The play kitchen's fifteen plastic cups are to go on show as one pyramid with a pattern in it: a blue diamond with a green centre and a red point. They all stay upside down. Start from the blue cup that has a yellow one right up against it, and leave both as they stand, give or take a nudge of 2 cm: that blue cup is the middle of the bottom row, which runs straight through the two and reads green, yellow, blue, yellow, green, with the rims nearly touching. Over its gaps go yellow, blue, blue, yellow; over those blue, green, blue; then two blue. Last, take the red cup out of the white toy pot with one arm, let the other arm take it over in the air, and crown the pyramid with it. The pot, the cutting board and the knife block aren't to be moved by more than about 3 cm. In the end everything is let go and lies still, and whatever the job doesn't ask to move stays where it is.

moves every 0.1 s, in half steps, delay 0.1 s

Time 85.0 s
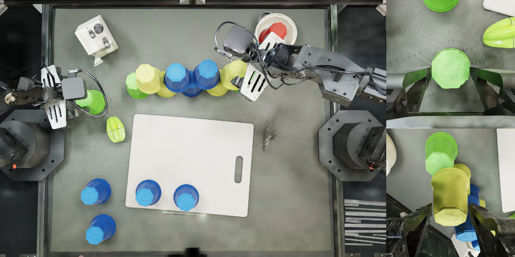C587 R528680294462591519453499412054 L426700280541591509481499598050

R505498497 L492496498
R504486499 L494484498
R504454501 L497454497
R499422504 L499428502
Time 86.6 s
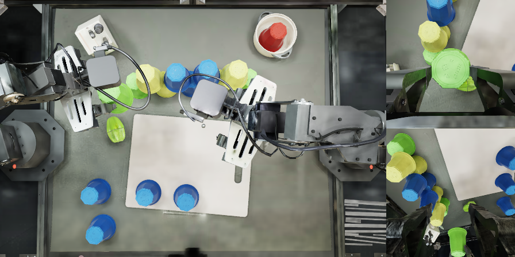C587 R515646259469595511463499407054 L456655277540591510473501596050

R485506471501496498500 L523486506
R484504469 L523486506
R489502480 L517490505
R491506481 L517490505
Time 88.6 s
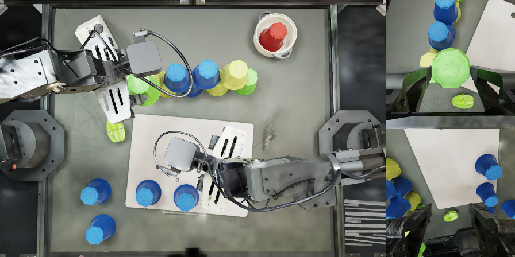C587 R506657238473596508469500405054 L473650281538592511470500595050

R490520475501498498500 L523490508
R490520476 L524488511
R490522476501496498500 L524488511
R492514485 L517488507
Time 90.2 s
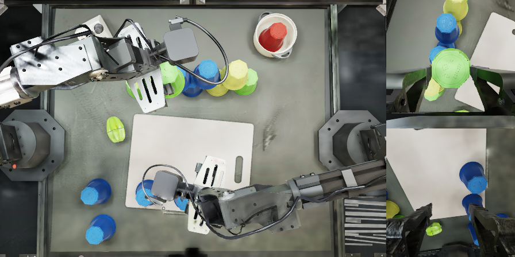C587 R501672224477597506474500403054 L487650286538592512468500595050

R487518478 L520494516
R490510483499498502500 L512490516
R490510485500498500500 L510492517
R490514483 L513494520
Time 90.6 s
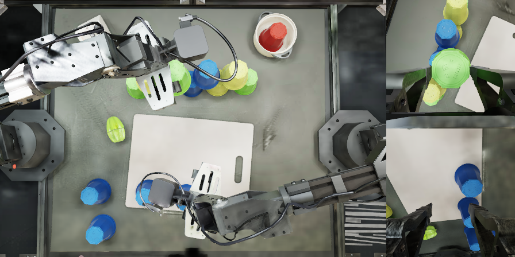C587 R500676221478597506476500403054 L490650287537592512468500595050

R489518478498498499500 L516494519
R490518476498496499500 L517496521503496497490
R489516478 L516494519
R491514481 L516494519
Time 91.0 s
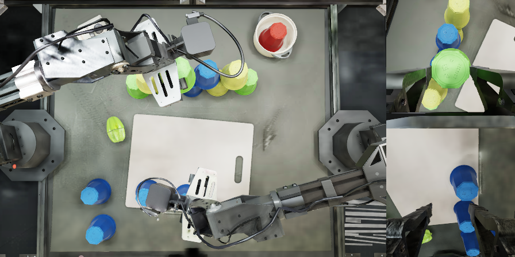C587 R498680217479598505477500403054 L493652288537592512467500594050

R490512483500498500500 L514492518503496497490
R490508483 L511492520501496496490
R492506485 L509490519
R493504488499498502500 L510492517
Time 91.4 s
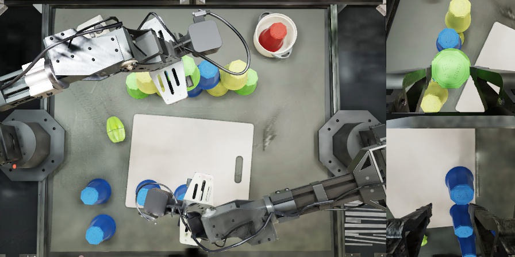C587 R497683215480598505477500403054 L496653290537592513467501594050

R493504488 L508492517
R493504488 L506492514503496497490
R492504490 L506488514503496497490
R492502490499498502500 L506490514
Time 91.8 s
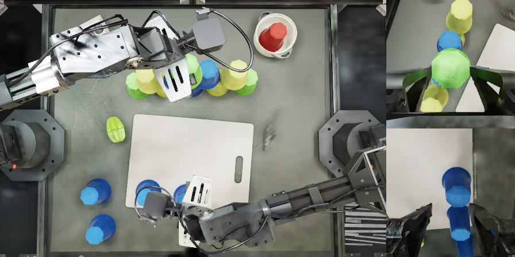C587 R497686213480598505478500402054 L497654291537592513466500594050

R492500490 L505490512
R494498492 L504490516
R494498492 L505490514
R496500493500498500500 L505488514503496497490
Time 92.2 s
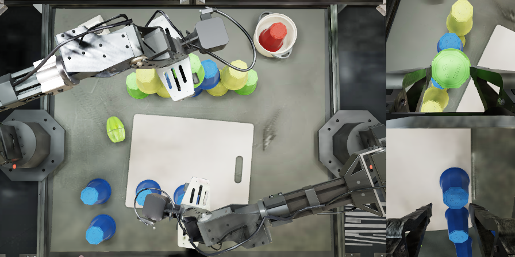C587 R496687212480598504479500402054 L498654291536592513466500594050

R494500490 L504490516
R494498492 L504488516
R494500490 L502486515502496494490
R494500490 L502488515501496496490
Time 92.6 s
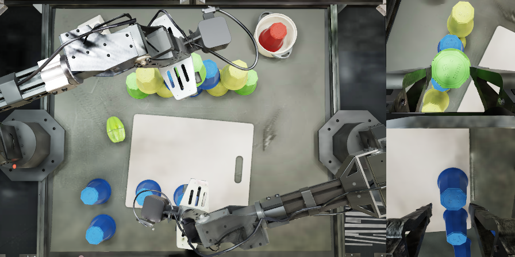C587 R496689211481598505479500402054 L499655292536592513466500594050

R494498490 L504488516
R494496492 L503488513
R495494495 L501486511
R497494497 L499484510
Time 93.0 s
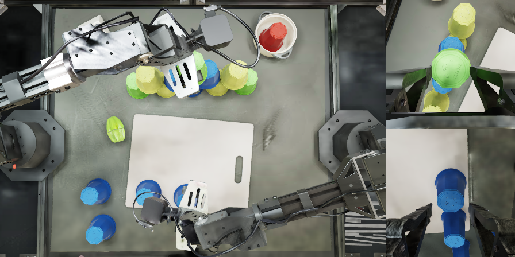C587 R495690210481598504479500402054 L500655293536592513465500594050

R496492499 L497486510
R496492499 L497486510
R496492499 L497486510
R496492499 L497486510
R496492499 L497486510
R496490499 L497486510
R498494499 L497486510
R500496500 L497486510
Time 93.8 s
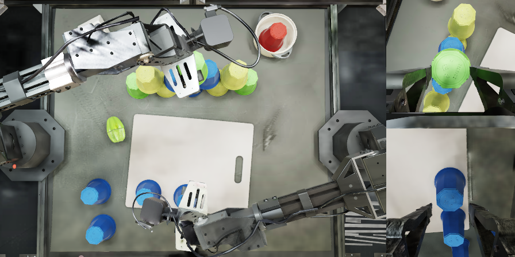C587 R495689210480598504479500402054 L500655293536592513465500594050

L497486510
L497486510
L497484510
L497486510
L497486510
L497486510
L497486510
L497484510
L498486508
L498486506
L498488506
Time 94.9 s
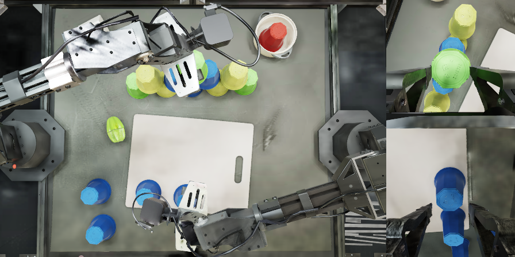C587 R495689210480598504480500402054 L500655293536592513465500594050

L498488506
L498488506
L498488506
L498488506
R502508501 L498492508
R503520503 L496496507
R505530504 L494502507
R506534502 L492506506
R503536503 L492504506
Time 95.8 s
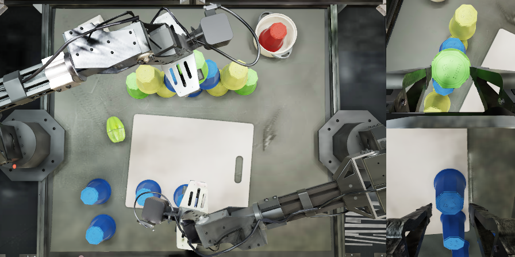C587 R495692210479598504480500402054 L500657294537592514465500594050

R503538503 L492502506
R503536503 L490502506504498495490
R503536503 L490502506
R503536503 L492496506
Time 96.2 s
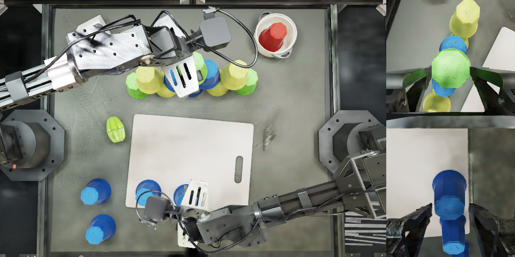C587 R495695209478597503480499402054 L500660294537592514465500594050

R505534505 L493494504
R505530505 L493490504
R505526504 L493488504
R505524505502500494482 L493490504501500498514
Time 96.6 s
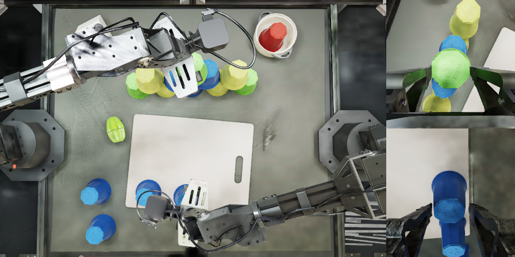C587 R495696209478597503480499402054 L500661294538592514465500594050

R505522505502500494482 L493488504501500498506
R505522505502500494487 L492488506
R505522505502500494488 L493488504
R503522505502500494488 L493488504
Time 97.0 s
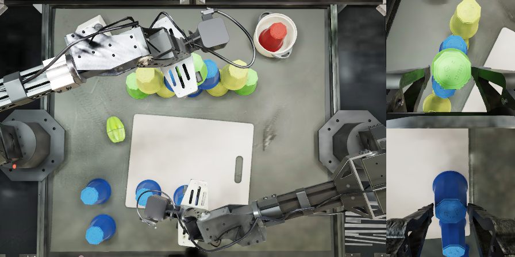C587 R495696209478597503480499402049 L500661294538592514465500594054

R505524505 L493488504
R503510503 L493476504
R503498505 L493464504
R503470503 L495434505
R499440502 L499408504
R505422514498502499490 L489402493502508499500
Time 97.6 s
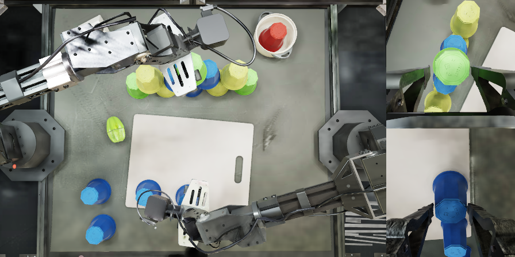C587 R496693210481598505479501402049 L499653294537592514465500594054

R513416522498504501490 L478408482502516501500
R531418554499506502490 L452414456502522501500
R546420583499508502490 L433410436502524499500
R554426606500510500490 L421406416502526499500
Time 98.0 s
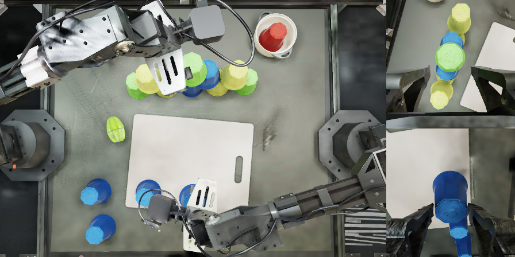C587 R502677216480598504477499403049 L492639289537592511475499597054

R556430613501510498490 L420416405503528503500
R554436612501510498490 L420422405503528505500
R552438612499510498490 L422426406501526504500
R546438612499510496490 L424422407501526504500
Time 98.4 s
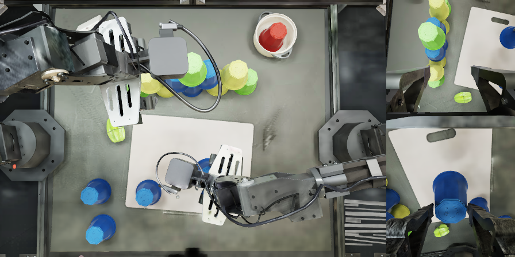C587 R511663235478597506472499404049 L478626273536593505491498600054

R541438615499510496490 L425420409501526502500
R529464585499506496490 L444448431502520501500
R513482559 L463478453502514501500
R506496539501502498490 L477498469502508501500
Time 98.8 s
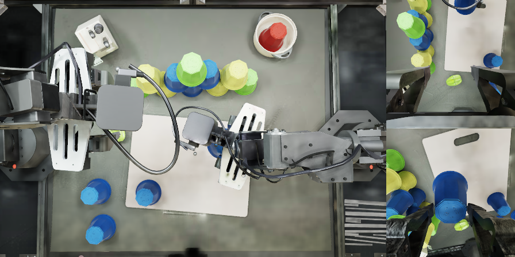C587 R517655251480598507467500406049 L468616260536593501503497600054

R505500535 L481508472501508502500
R504502538499504498490 L481512470501508504500
R505502541 L481510470501508502500
R504506530 L487510480
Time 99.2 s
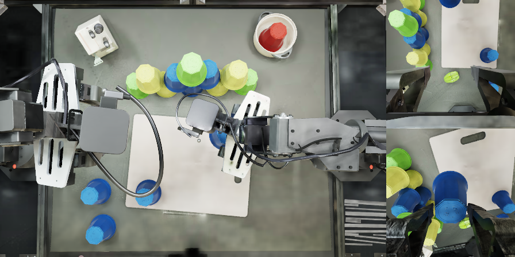C587 R519654255480598507466500406049 L465617255535594500509497600054

R504506530 L487512480499504502500
R504508532499502498490 L487516478499504502500
R504506538 L485518473499506502500
R503508540499504496490 L485518471501508502500
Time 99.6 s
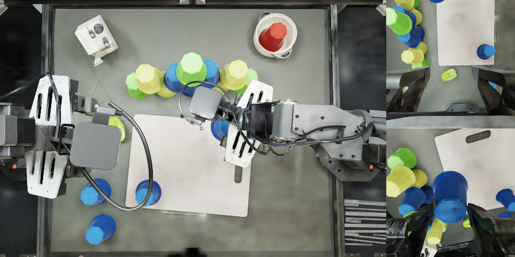C587 R519653260479598507465499406049 L462618251534594499512497599054

R504508538 L485520471501508502500
R504506538499504498490 L485520471501508502500
R500506529 L491516479
R498504531 L491518479499504502500
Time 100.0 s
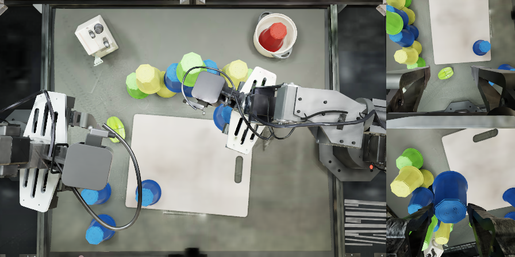C587 R521653266480598508463500407049 L459620247534594498517496598054

R497504532 L489522478501504504500
R498502539501502498490 L488524474501506504500
R499504543 L487524473501508502500
R497506541499504498490 L487524473501508502500
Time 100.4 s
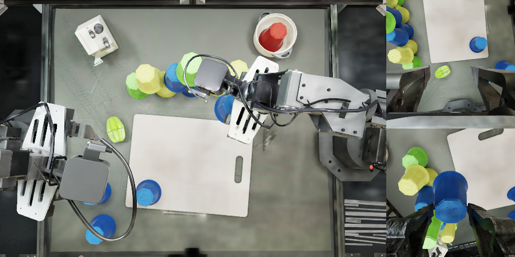C587 R522652270480598508463500407049 L457623243533594496521496598054

R497506541 L488526474501506502500
R495508532 L493522481
R493512531 L493520481501504502500
R492514535 L491524481501506502500
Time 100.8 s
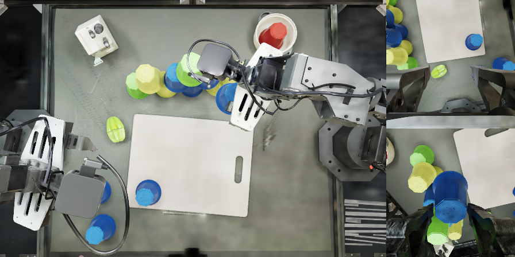C587 R522651275479597509462500408049 L455626240532595496524496597054

R493512540497502495490 L490526476501508502500
R493512540497504495490 L490528476501506504500
R494512538 L490526476501506504500
R492514535 L491526479501506502500
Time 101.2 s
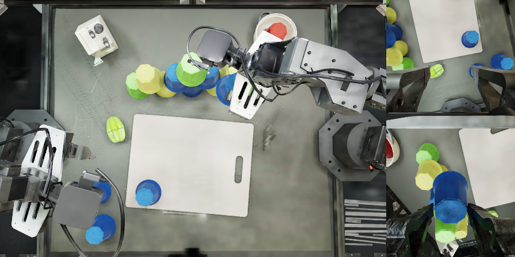C587 R522650281480598509460500408049 L453629236531595494529496596054

R493514533499502498490 L491524479
R493514531 L495522482501504502500
R492514529 L496522484
R492514529 L495522486501504504500
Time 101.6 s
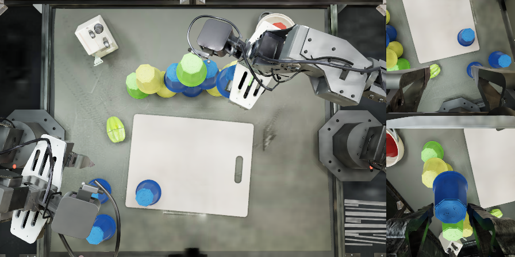C587 R522650285480598509459500409049 L452632233530595493532496595054

R493514527 L495520486
R493514525497502497490 L497518487501504502500
R492514523 L497518487
R492514521 L497516489
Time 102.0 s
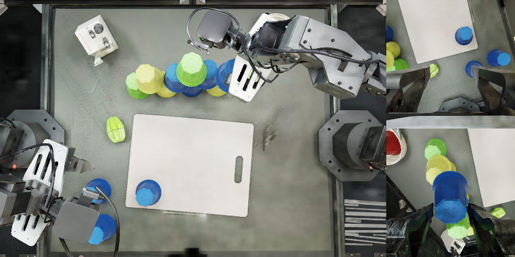C587 R522650288480597509459500409049 L451634231530595493534496594054

R495516519 L496514491501502502500
R495514519 L498514491
R495516519 L498516491501502502500
R495514519497502495490 L498516491
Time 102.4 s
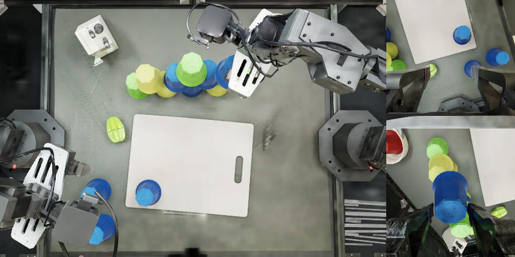C587 R522650289480597509459500409049 L450636230529595492535497594054

R492516521 L498514491499502502500
R493516519 L498514491
R494516521 L499514489501504502500
R495514519 L497514489
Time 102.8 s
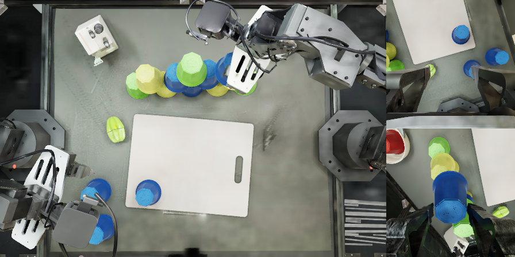C587 R522650291480598509458500409049 L450637229529595492536497593054

R494514521 L497516489
R493514517499502498490 L498514491
R494516515 L500512494
R495514511 L501510496
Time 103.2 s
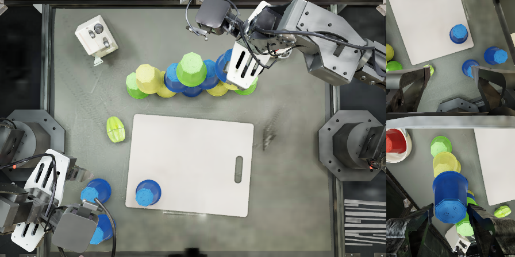C587 R522650293480598509458500409049 L449638227529595491538497593054

R495514511 L501508496
R495514511 L501506496
R495516511 L501506496
R495514511 L501506498
R495514511 L501506498
R495514511 L501508496
R495514511 L501508496
R495514511 L501508496
R496512507 L502508499
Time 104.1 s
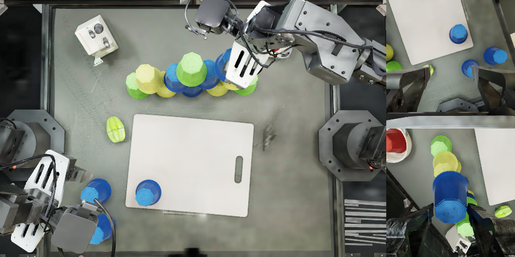C587 R521651293481598509457500410049 L449638227529595491538497593054

R496510507 L502508499
R496510507 L502506499
R496510505 L502506499
R496510505 L501506498
R496510505 L502506499
R496510505 L502506499
R496510505 L502506499
R496510505 L502506499
R496510505 L502506499
R496510505 L502506499
R498506506 L502506499
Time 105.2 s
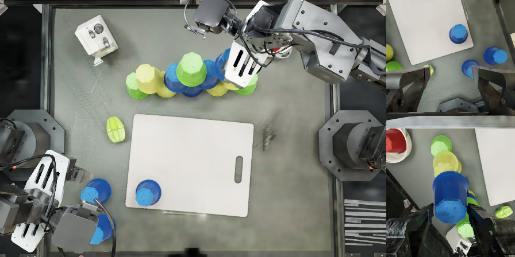C587 R521652293481598509457500410049 L449638227529595492537497593054

R499502504 L502506499
L502506499
L501506498
L501504498
